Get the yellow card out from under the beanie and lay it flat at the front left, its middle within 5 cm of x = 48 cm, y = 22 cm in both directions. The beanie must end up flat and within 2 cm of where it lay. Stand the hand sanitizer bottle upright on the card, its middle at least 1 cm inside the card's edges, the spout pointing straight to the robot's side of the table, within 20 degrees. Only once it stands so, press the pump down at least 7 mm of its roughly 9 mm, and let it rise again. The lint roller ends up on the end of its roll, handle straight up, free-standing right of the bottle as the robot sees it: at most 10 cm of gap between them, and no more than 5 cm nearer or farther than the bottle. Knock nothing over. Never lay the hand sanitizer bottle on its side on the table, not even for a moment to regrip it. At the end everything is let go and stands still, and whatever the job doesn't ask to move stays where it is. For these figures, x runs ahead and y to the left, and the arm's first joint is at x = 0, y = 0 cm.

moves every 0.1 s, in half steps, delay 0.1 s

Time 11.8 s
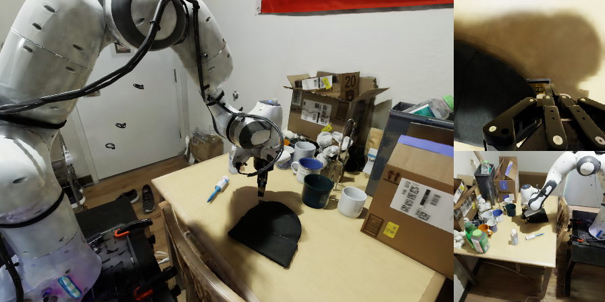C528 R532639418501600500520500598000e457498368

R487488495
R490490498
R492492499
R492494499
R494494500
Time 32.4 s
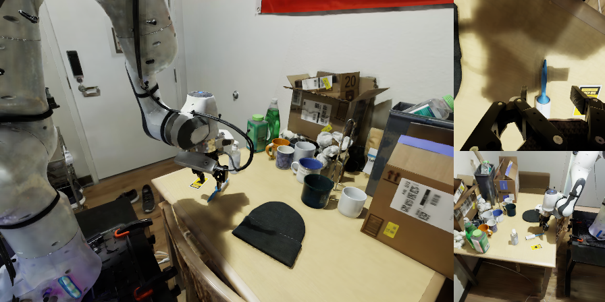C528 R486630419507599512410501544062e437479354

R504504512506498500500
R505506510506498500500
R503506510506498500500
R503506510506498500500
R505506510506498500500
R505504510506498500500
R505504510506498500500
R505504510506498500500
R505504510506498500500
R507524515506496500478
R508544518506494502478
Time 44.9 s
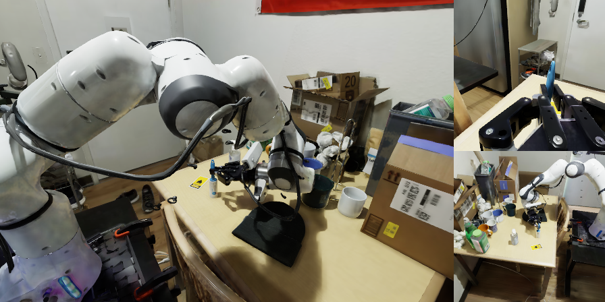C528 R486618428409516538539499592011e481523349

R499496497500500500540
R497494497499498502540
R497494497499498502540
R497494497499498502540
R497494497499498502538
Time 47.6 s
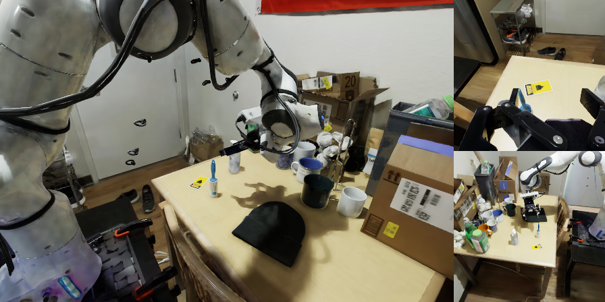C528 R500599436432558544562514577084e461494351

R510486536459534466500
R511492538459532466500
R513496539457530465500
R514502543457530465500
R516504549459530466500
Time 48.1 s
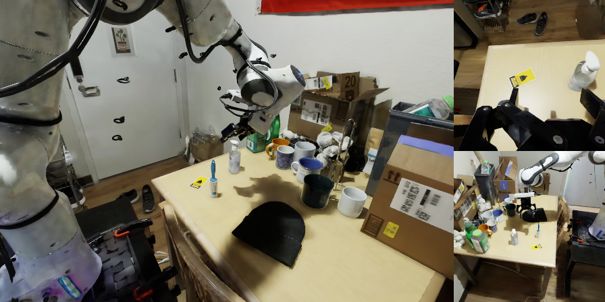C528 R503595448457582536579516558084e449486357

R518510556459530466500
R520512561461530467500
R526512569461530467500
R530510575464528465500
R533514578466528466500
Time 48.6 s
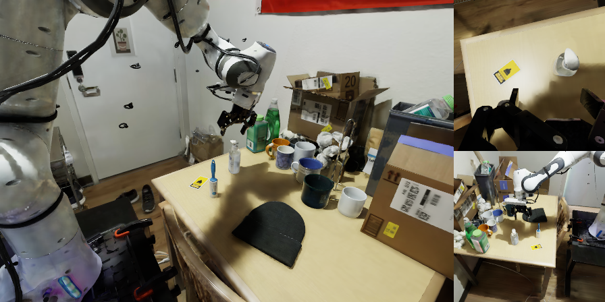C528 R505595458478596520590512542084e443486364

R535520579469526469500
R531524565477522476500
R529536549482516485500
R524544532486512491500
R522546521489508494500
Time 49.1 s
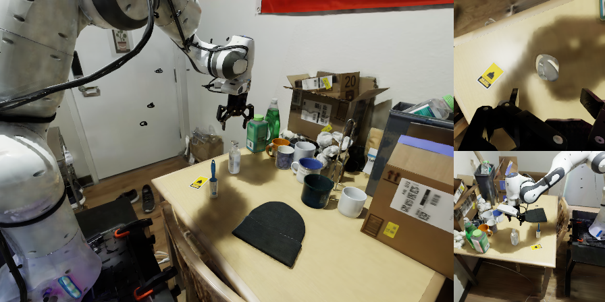C528 R509597469496600506596502529084e442491374

R517542517491506495500
R511536517493504495500
R509532516493504495500
R506530517493504495500
R507530515493504495500
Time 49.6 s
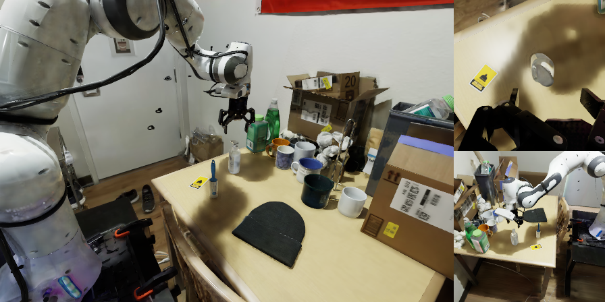C528 R510602471499600503597500526084e444494378

R505530515494504498500
R505524510
R504520508
R502516505
R502514505
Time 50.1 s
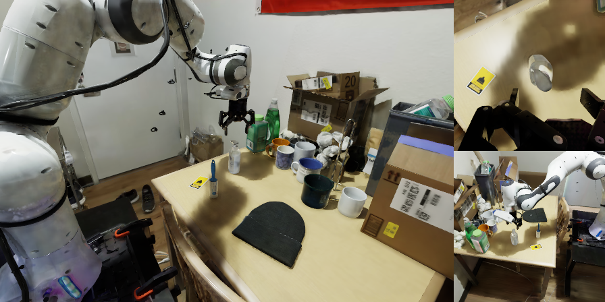C528 R511603472499600502597500525084e444496380

R500514504
R500514504
R500516504
R501516503
R501516503
R500516504
R500514504
R500514504
R500516504
R497546503
R495570502496502499500
R497572503
R498576506
R500570506
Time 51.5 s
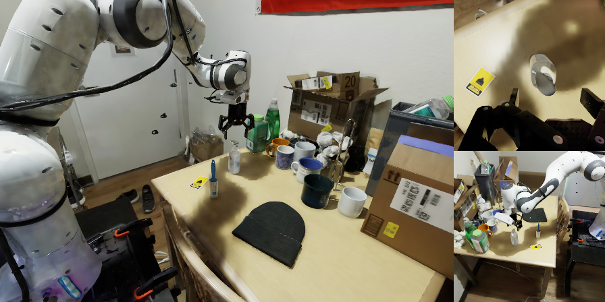C528 R510610471499600500597501524084e445498381

R502564505
R502558505
R500550504
R500538504
R499534504
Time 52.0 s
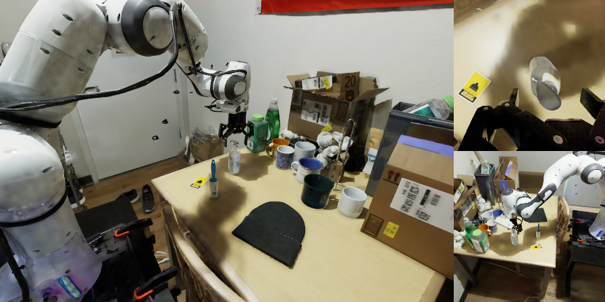C528 R510618471499600499597501524084e447501384

R499532504
R498534506
R499536504
R499538504
R499534504
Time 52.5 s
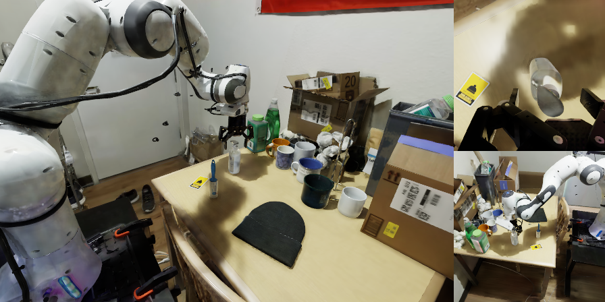C528 R510621472499600499597501524084e447503384

R499528504
R499522504
R499518504
R499518504
R497516503
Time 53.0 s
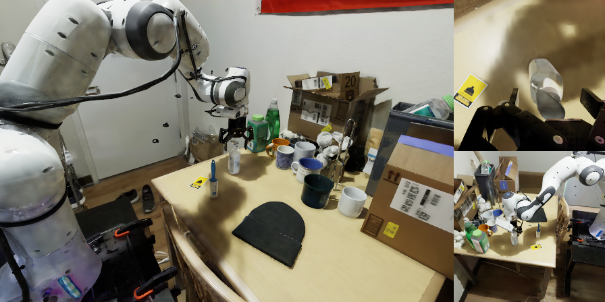C528 R511623472500600500597500524084e448503385

R495512502
R496506500
hold
hold
hold
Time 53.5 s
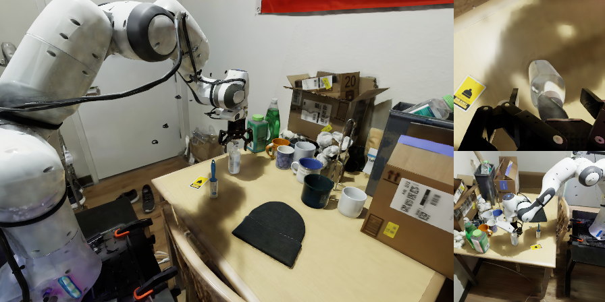C528 R511624472500600500597500524084e448504385

R497500501502500501460
R497500501502500501460
R497498501502500501460
R496498499501500503460
R496498499501500503460
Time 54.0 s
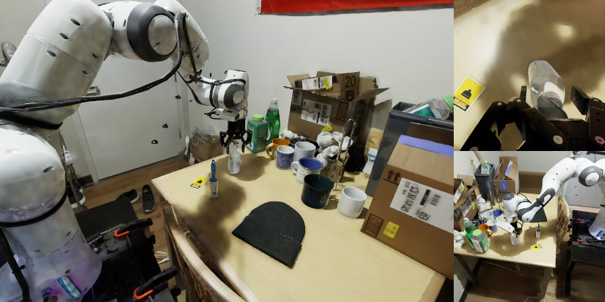C528 R511624472501600500597499524050e448504385

R496498499501500503460
R496498499501500503460
R496498499501500503460
R496498499501500503460
R496498499
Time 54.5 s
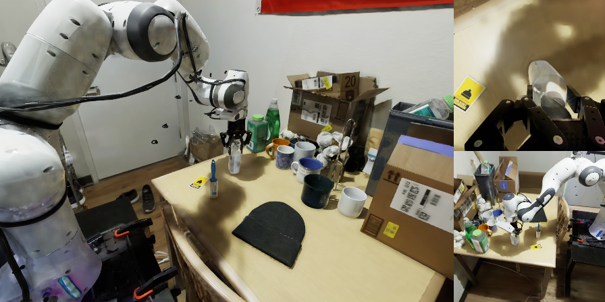C528 R511624472500600500597499524047e448504385

R496498499
R496498499
R496498499
R492474497500490500490
R487450495500480500490
R472446483500466500490
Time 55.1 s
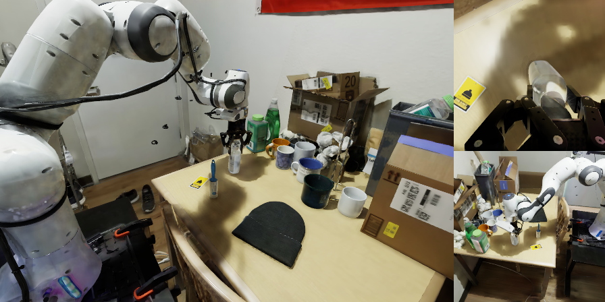C528 R510624472500600501597500526047e448503384

R462448471498454499490
R451462459496448499490
R447474453497444497490
R445480452499444497490
R446484455501442496490
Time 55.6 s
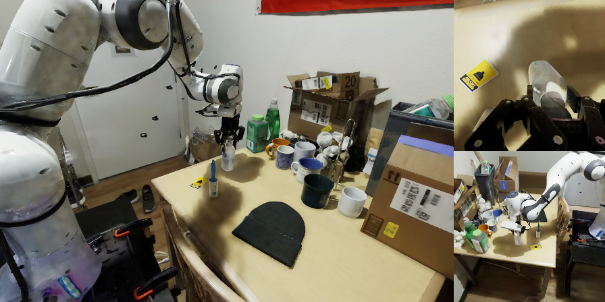C528 R499619468498600500583501556047e444496379

R449482453501442496490
R451482454501442496490
R453480455501442496490
R452480457501442496490
R454480457502444494490
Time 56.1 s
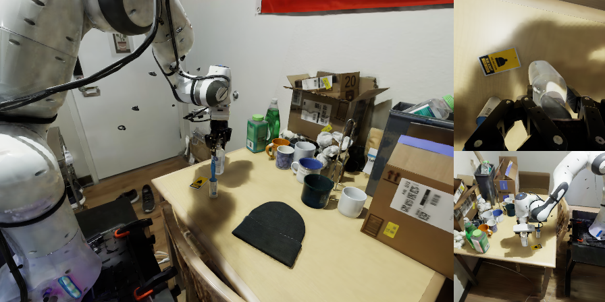C528 R489620462498600500561501579047e441490374

R454480457502444494490
R454480457502442494490
R456480458502442494490
R458480459502442494490
R460480459502444494490
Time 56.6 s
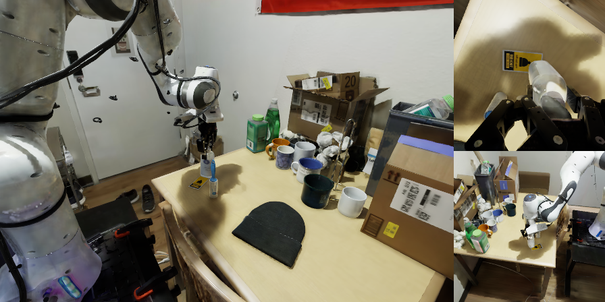C528 R478620455498600500530500595047e436485369

R475480469502460494490
R481488476502466494490
R490494481502470494490
R493500485501472496490
R496498488501476496490
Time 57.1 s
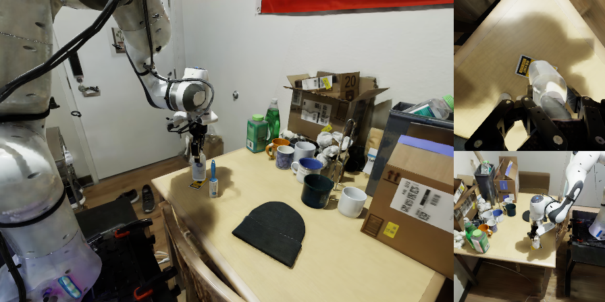C528 R471621450498600500509500600047e433482366

R504498495503484497490
R511498500504490495490
R514500503504494495490
R515504506501494496490
R517506506501496496490
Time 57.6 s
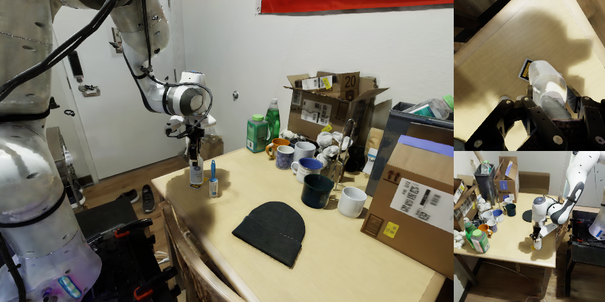C528 R469623448498600500503500600047e433482366

R518504509
R519502511
R520500509
R520500509
R520500509
R520500509
R520500509
R518500509
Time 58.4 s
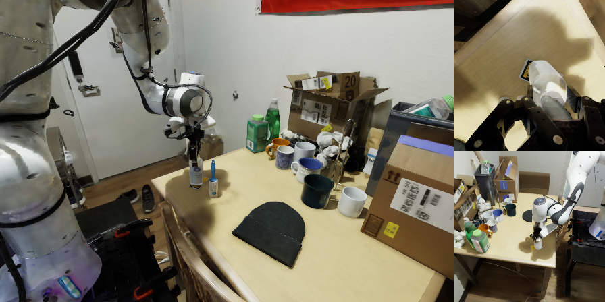C528 R469624448499600500502500600047e434482366

R514500507
R510500508
R505500508
R502500507
R499500504
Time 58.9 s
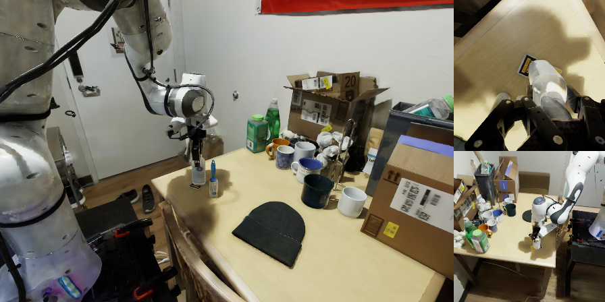C528 R472624449500600501502499600047e434482366

R497500503
R497500503
R497500503
R497500503
R497500503
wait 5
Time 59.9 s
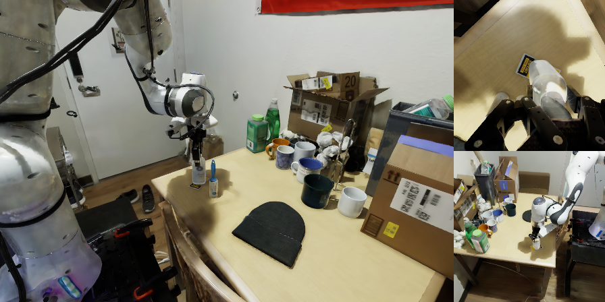C528 R471624449500600501502499600047e434482367

hold
R499500497500500500537
R499500497500500500537
R499500497500500500537
R499500497500500500530
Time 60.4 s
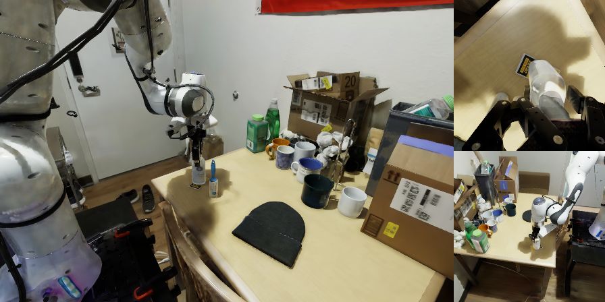C528 R471624450500600501502499600067e434482367

R500500496499500502521
R501500496499500502513
hold
hold
hold
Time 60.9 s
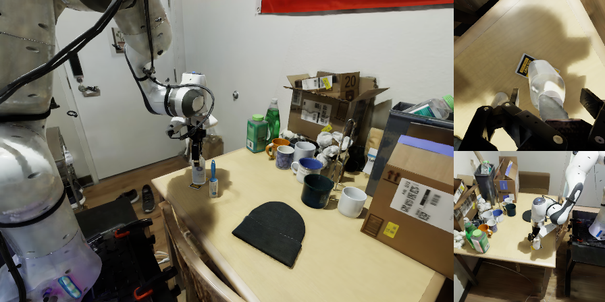C528 R471624449500600501501499600084e434482367

hold
hold
hold
hold
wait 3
R497504501
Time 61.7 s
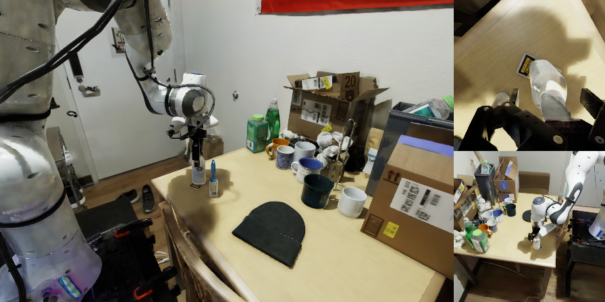C528 R472624449500600501502499600084e434483367

R497510501
R497514501
R497516503
R499518504
R500518504
R502518505
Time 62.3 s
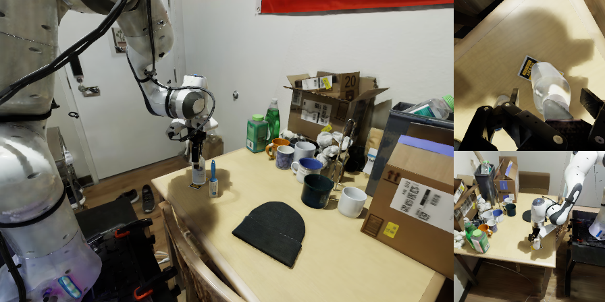C528 R471626448498600500502500600084e435483368

R504518508
R504520506
R504526506
R503524503
R501524503
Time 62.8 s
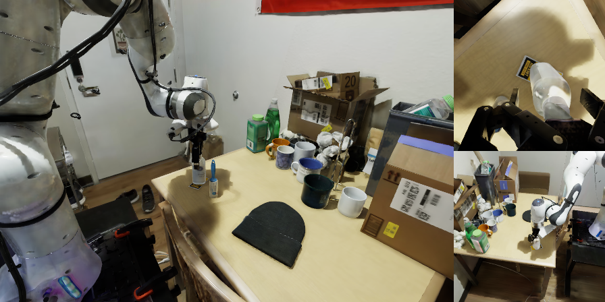C528 R471627449498600500502500600084e436484368

R500524500
R500524500
R500524500
R500524500
R500524500
R500524500
R499522497
R497514497
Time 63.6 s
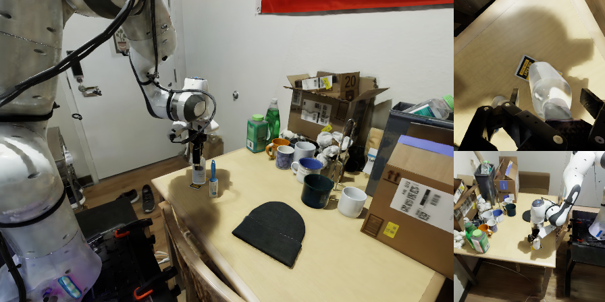C528 R472629450499600501501499600084e437484369

R497506497
R495506496
R496506494
R496506494
R496506494
R496506494
R496506494
R496506494
R496506494
R496506494
R496490494
R496474494
R496450494
R496424494
R495390492
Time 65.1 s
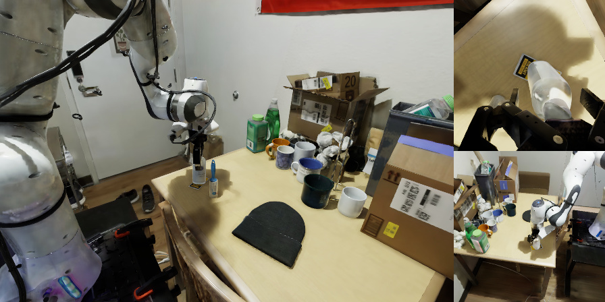C528 R472626450500600501501499600084e434483367

R491362490
R487342489
R486330486
R477330476
R467336469
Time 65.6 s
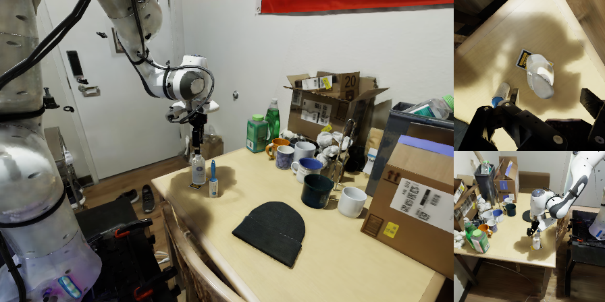C528 R472605450500600501502499600084e426477360

R470378472
R475420476
R480456480
R484478481
R485484484
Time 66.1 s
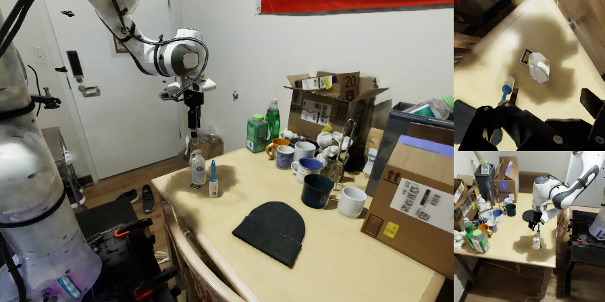C528 R470592448500600501502499600084e419473353

R487480484
R488478487
R490478488
R489478490
R489480490
R489480490
R489480490
R491480490
R491480490
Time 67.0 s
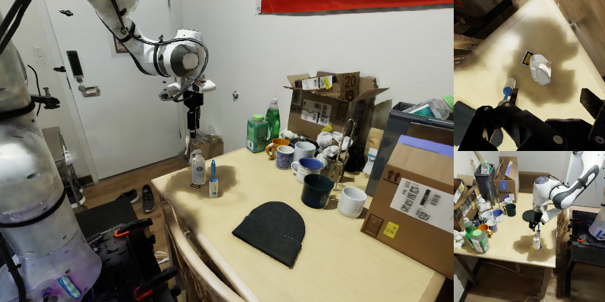C528 R469592448500600501502499600084e418473353

R493480491
R493484491
R493486491
R495488492
R495488492
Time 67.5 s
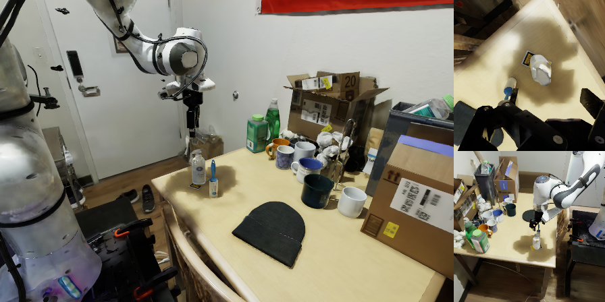C528 R469591447499600501502499600084e417473352

R494488493
R494488493
R494488493
R494488493
R496488494
R496488494
R498492495
R497494497
R499496497
hold
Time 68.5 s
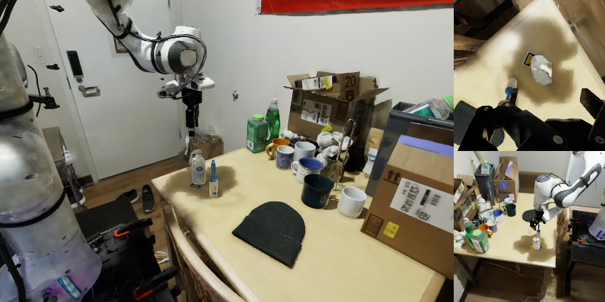C528 R468590447499600501502499600084e416472351

hold
hold
hold
hold
hold
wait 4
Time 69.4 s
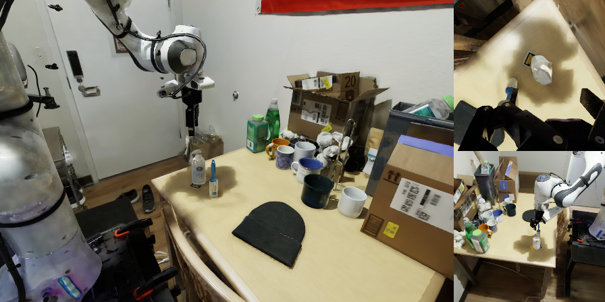C528 R468590447499600501502499600084e416472351

hold
hold
hold
hold
hold
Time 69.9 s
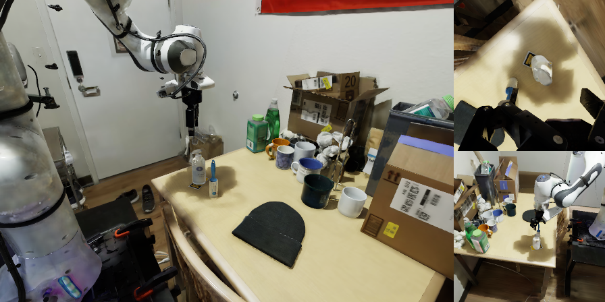C528 R468590447499600501502499600084e416472351

hold
hold
hold
hold
hold
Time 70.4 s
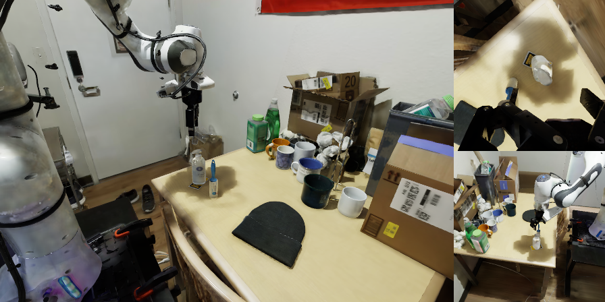C528 R468590447499600501502499600084e416472351

done
